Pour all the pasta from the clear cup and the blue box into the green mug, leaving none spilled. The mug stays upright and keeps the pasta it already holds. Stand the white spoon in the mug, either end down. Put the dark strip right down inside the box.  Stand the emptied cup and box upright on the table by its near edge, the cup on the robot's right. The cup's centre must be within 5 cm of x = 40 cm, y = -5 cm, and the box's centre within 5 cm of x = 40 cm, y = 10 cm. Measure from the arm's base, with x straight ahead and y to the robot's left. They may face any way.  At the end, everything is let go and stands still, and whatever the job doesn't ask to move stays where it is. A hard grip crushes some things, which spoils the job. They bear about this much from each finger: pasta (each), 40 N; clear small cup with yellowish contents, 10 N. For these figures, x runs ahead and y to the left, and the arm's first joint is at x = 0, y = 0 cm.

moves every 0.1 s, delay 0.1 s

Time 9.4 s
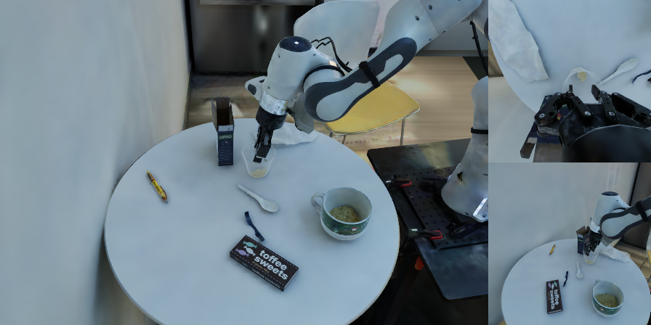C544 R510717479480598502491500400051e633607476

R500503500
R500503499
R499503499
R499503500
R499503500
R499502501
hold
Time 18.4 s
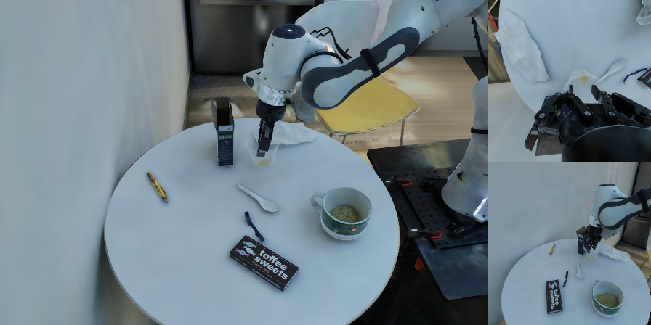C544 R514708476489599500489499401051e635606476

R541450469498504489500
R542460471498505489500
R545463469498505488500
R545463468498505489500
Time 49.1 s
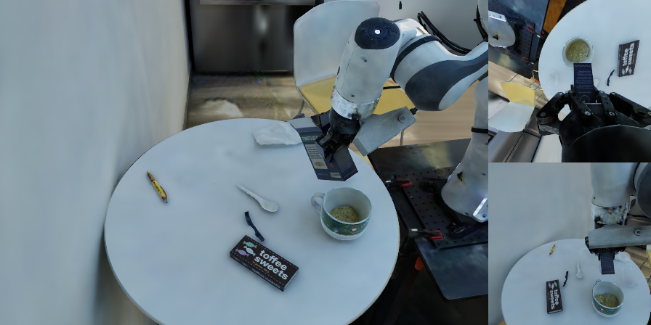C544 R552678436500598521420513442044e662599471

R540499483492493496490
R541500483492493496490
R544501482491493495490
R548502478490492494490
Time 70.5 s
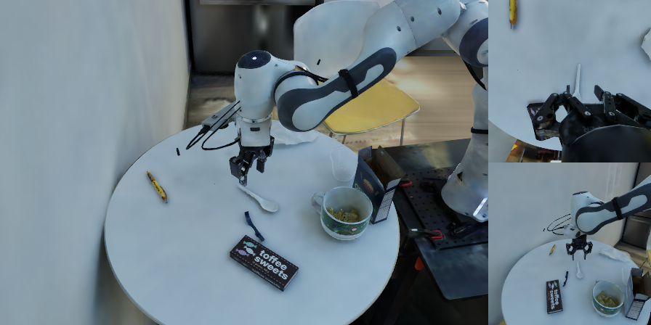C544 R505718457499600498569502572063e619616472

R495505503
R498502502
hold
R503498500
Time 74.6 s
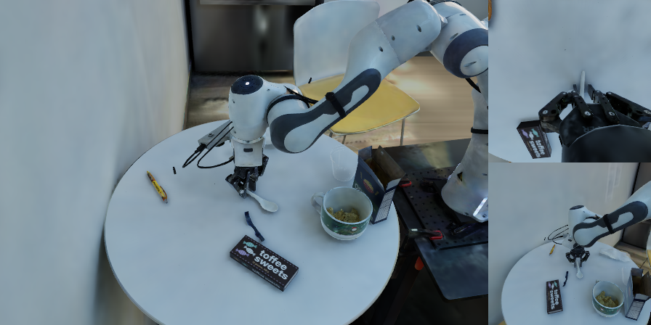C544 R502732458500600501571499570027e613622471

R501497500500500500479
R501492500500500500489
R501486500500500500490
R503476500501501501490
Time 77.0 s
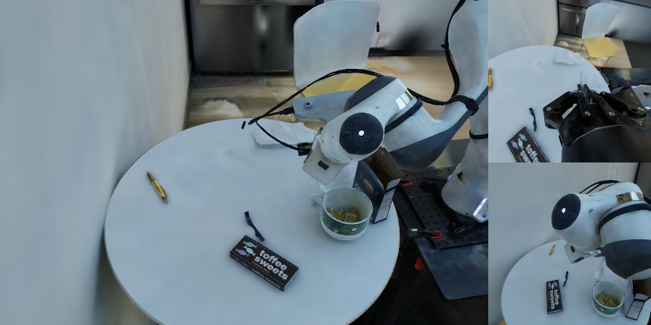C544 R546685452497570571599492512011e645604463

R532491497512509504490
R532492498512509504490
R525495498510506502490
R521497498509505502490
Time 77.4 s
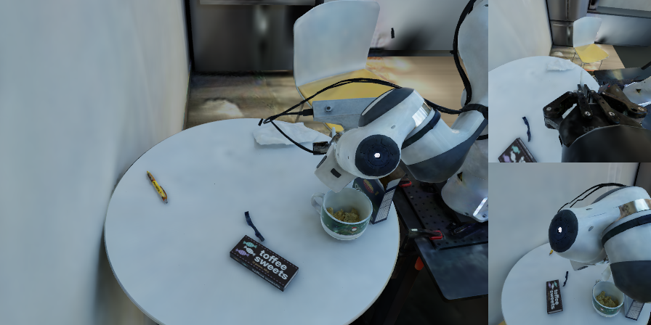C544 R554682451501561579600496502011e646604461

R518499499508505501490
R516501499507505501490
R514502498507504501490
R513502497506504500490
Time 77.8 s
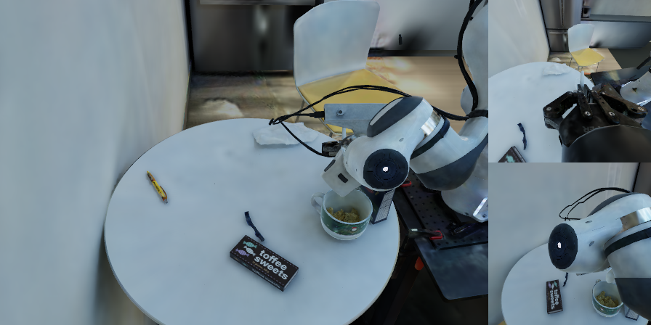C544 R559681450504556583600499497011e646604460

R511501497505503500490
R510502497505503499490
R510503497505503500490
R510504497505503499490
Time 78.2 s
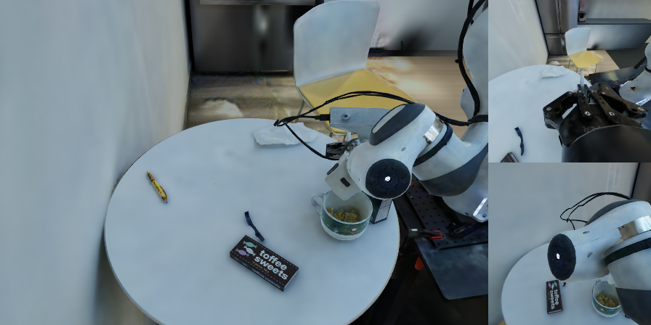C544 R562682450505553585600500494011e646604459

R508503497504502499490
R506502497503501499490
R504501498
R504500498
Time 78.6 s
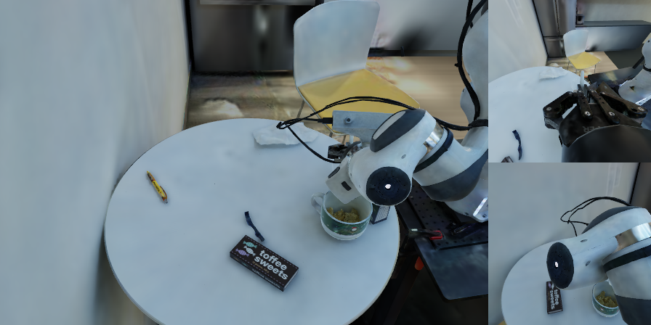C544 R563682450506551586600501492011e645605458

R504500499
R504500499
R503501498
R501501499
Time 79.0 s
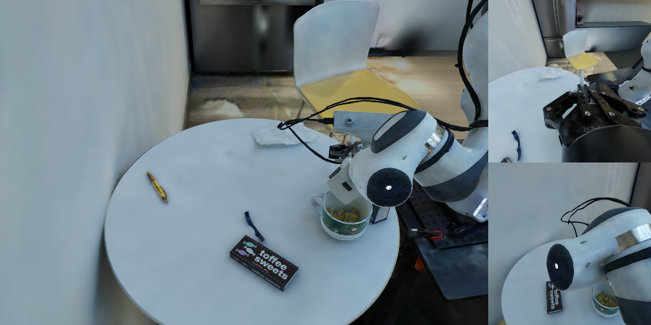C544 R564682450507550586600501492011e645605458

hold
hold
hold
hold
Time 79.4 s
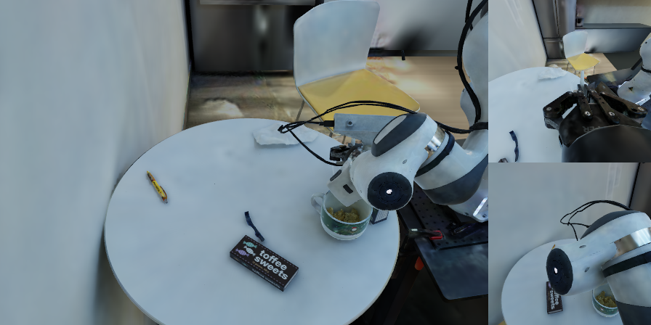C544 R564683450507549587600500492011e645605457

hold
R499503499
R499506498
R499515497
R499524495
R498535493
R498542491
R500536493
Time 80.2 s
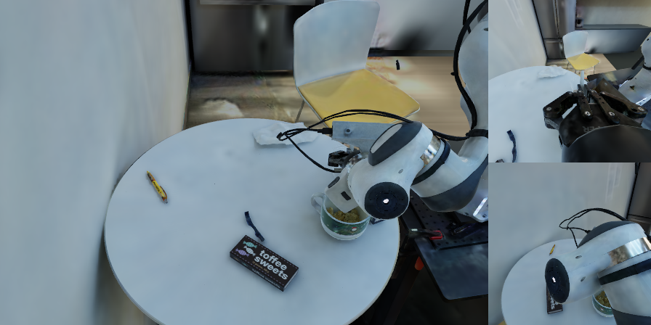C544 R564687449507548587600500492011e642606456

R501534493
R502530494
R503527494497501500490
R503525495497501500490
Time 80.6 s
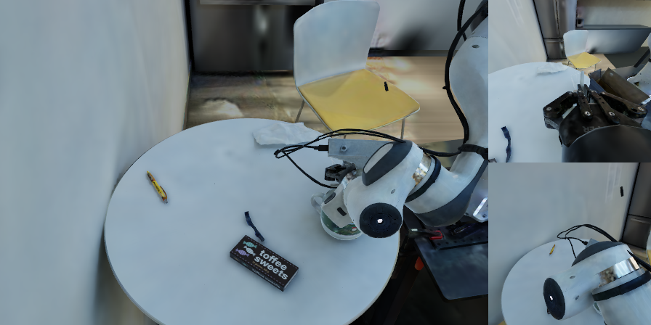C544 R563696447507547588600500492011e639609453

R504523495496501500490
R504521495496501500490
R505518496496501500490
R505517496496501500490
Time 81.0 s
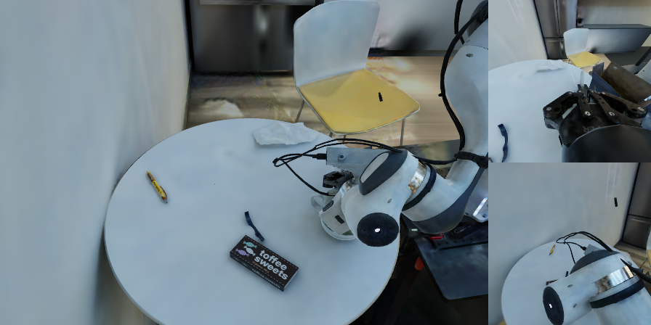C544 R562700446506547588600500492011e637610451

R506517496496501500490
R506517496496501500490
R506516496496501499490
R506515497496501499490
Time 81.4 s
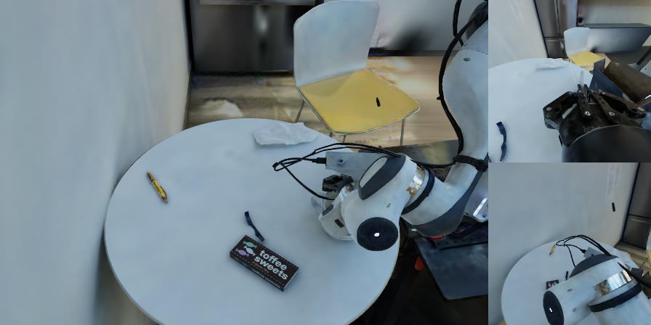C544 R562703446506547588600501493011e636611451

R506513497496502499490
R506511498496502500490
R506509498496502500490
R506509498496502500490
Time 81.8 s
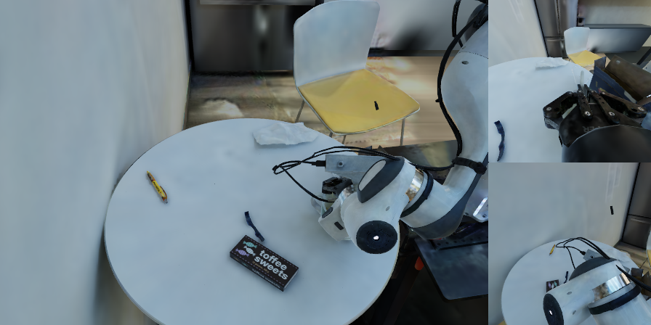C544 R562704446506547588600500493011e636611450

R506508498496502500490
R506508498496502500490
R505507499497501499490
R504504500
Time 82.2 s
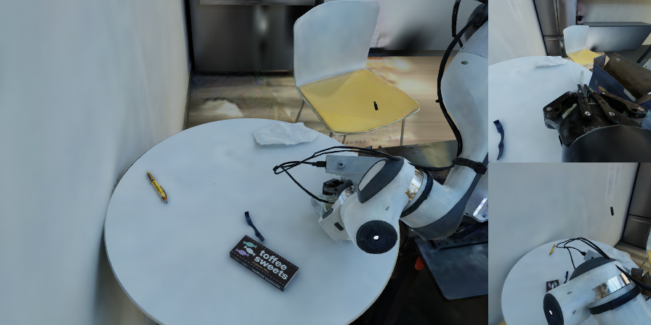C544 R563706445507548587600500492011e636611450

R503502501
hold
hold
R501498501
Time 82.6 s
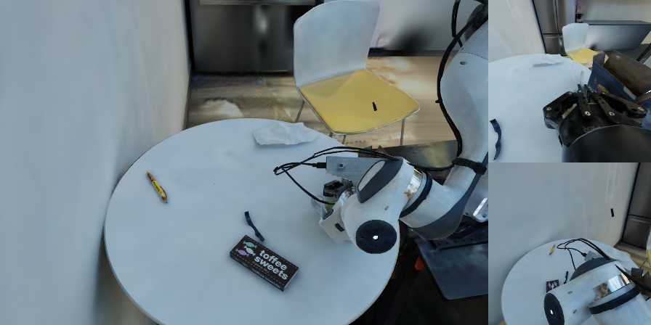C544 R563707445508549587600500491011e636611450

R501498501
hold
hold
hold
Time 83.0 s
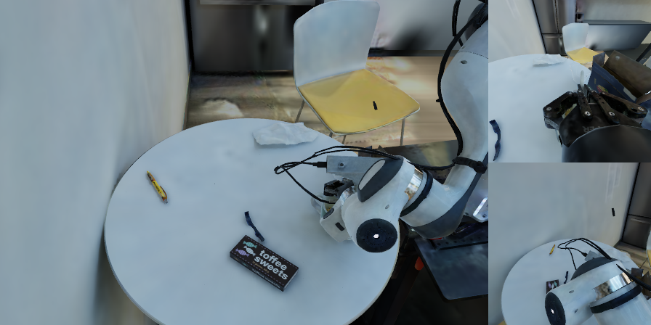C544 R564707445508549587600500492011e636611451

hold
R499499499500500500530
R499500499500500500530
R499499499500500500529
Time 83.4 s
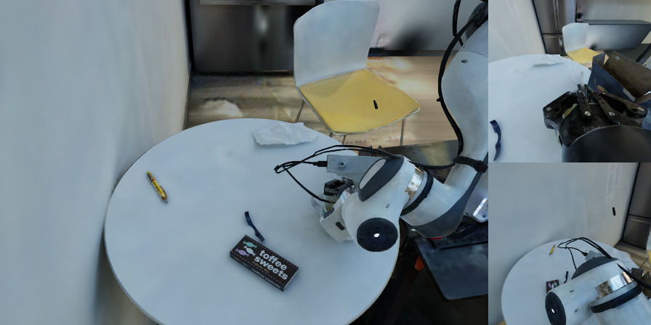C544 R564706445507550587600500492016e636611451

R499499499500500500519
R499495497500500500510
R499490495
R499480491
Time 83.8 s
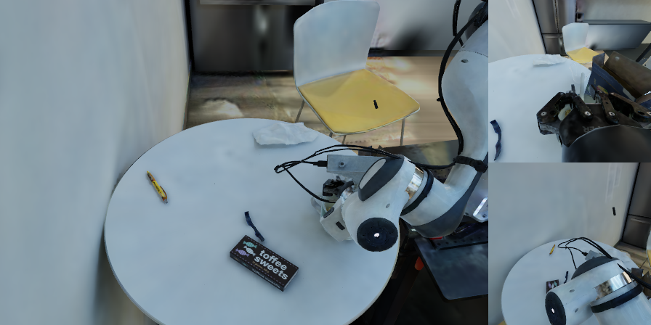C544 R564706445507550586600500492041e636611451

R498471487
R495467485499502500500
R491467484497504500500
R483477486493508501500
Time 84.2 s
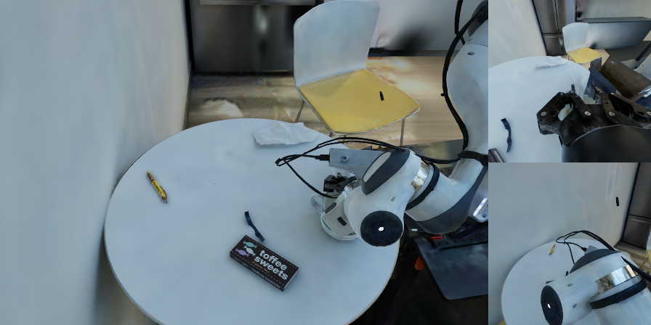C544 R563700442507551586600502491041e637610452

R476486489490511502500
R468497494486515503500
R461505497484518504500
R455513496482519505500
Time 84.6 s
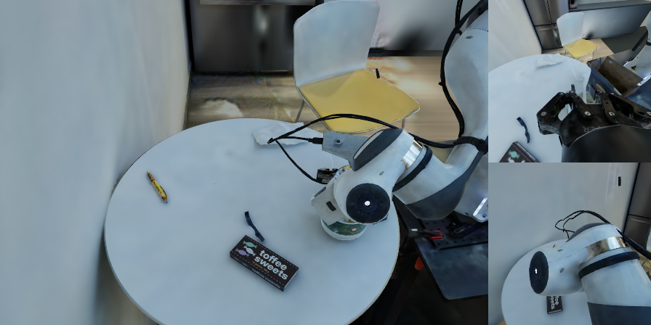C544 R558695440512562578598505481041e636610453

R453517495482520506500
R453519493483520506500
R453519492483520506500
R453518491483520507500
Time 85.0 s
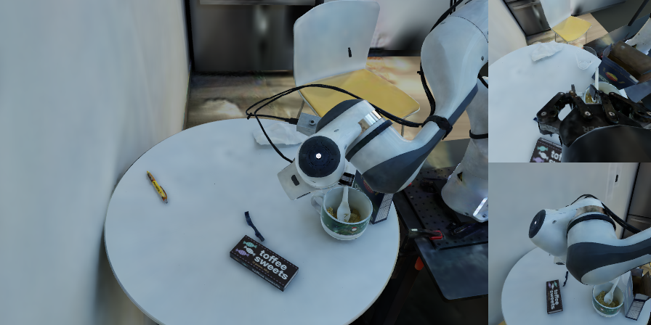C544 R546698440521577561592505462041e631612456

R453518491483520507500
R453517492483520507500
R453517493483520507500
R453518493483520507500
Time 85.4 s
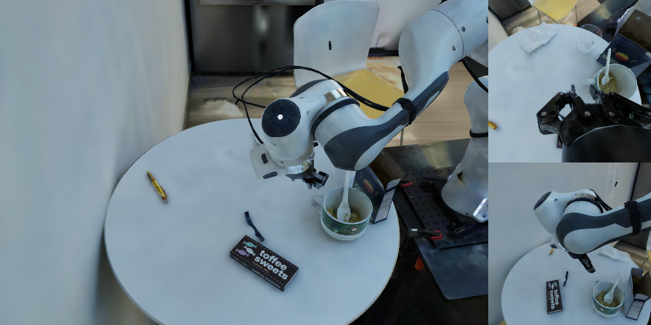C544 R534702439524589540583503444041e625615459

R453518493483520506500
R454519494483519506500
R454519494483519506500
R454519494483519506500
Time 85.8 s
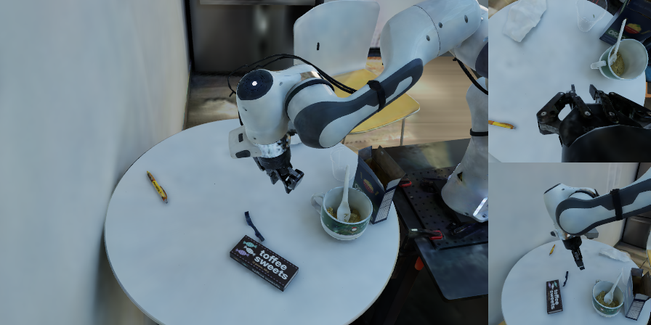C544 R522705439522596517570496429041e620618462

R455519494483519506500
R466516495489514504500
R470517495490512503500
R474518493491510502500
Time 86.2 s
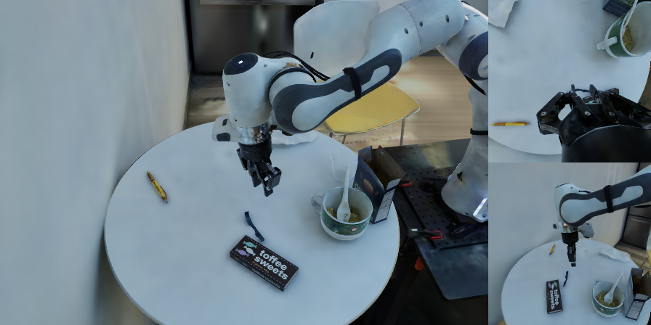C544 R511708438516599496558488419041e616620466

R476519492492510502500
R479521494493508501500
R483521495495506501500
R487521494496505500500
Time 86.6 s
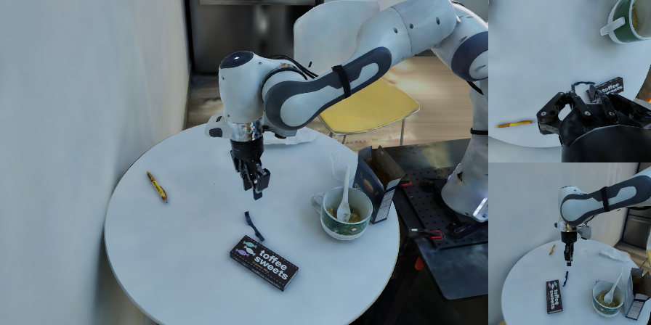C544 R505711438511598486551482416041e614622467

R490520494497504500500
R493517494498503499500
R496517495
R498518495
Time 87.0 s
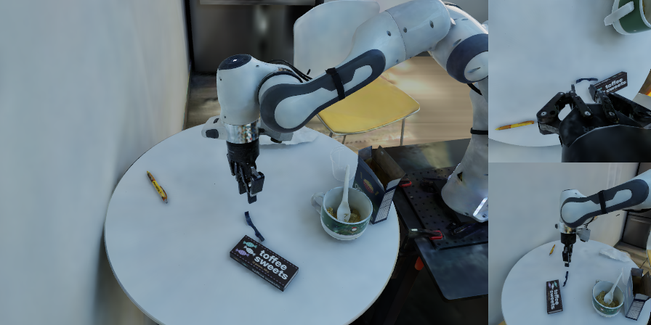C544 R503714437509598483548480414041e613623468

R498519495
R499517495
R499515496
R500513497
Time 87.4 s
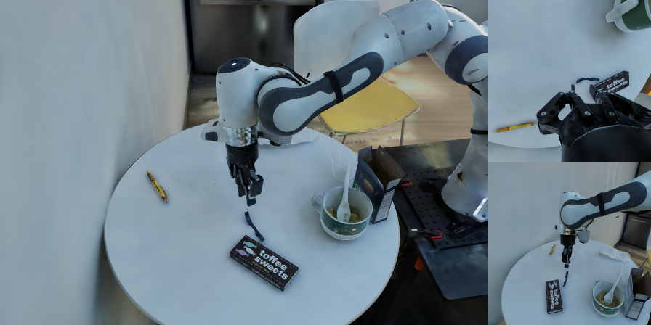C544 R502716437509598482547480414041e612624468

R500511497
R500511497
R500511497
R500510497
R499507498
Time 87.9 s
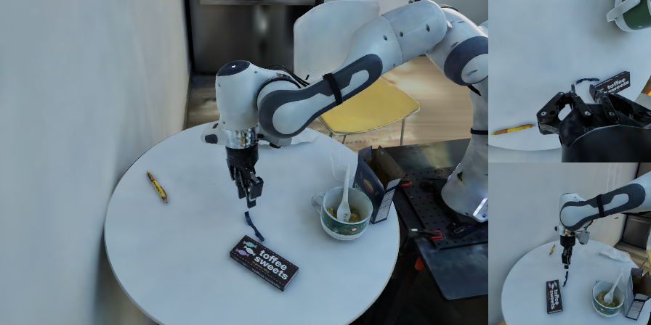C544 R502717436510598482547480414041e611624468

R498503499
R497500500
R497497500
R498497500
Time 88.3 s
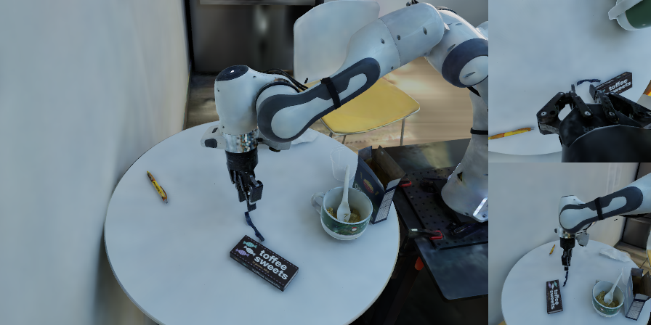C544 R502719436511598482547479414041e611625467

hold
hold
hold
R502501501
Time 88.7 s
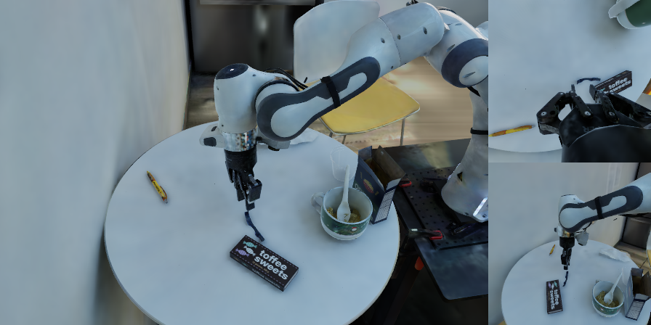C544 R502719436510598482547480414041e611625467

R502501501
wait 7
R500502500
R501504499
R501511498
R502516497
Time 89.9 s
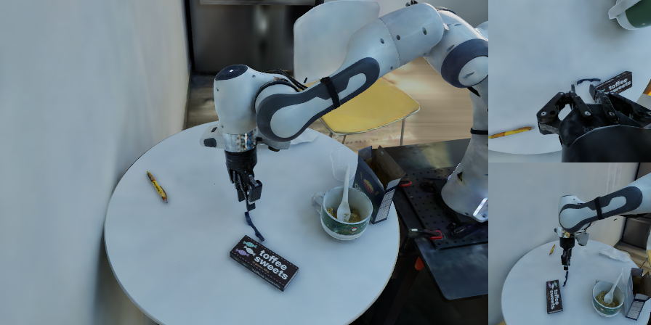C544 R502719436511598482547479414041e610626467

R502521497
R501521497
R500520497
R500516497
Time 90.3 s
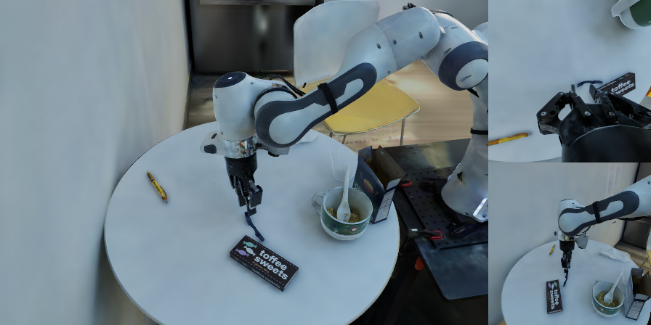C544 R503724435512598482546479414041e609627467

R501514497
R501513497
R501512498
R501511498
